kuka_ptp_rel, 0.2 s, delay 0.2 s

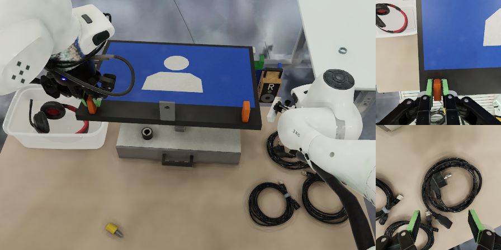R joints 8 8 -5 -118 1 134 -62, 608 -377 110, 14 1 -99, 90 -41 12, 74. L joints -26 -8 -4 -83 5 86 -25, 468 160 464, 21 -1 -98, -4 -100 0, 13. Camera 24 -54 1009, 58 2 -82, 3 -100 0

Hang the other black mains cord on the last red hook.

R: PTP_REL {A1 3.88, A2 1.11, A3 -4.15, A4 0.68, A5 0.99, A6 -2.00, A7 -4.15}
R: GRIP(73.7)
L: GRIP(0.3)
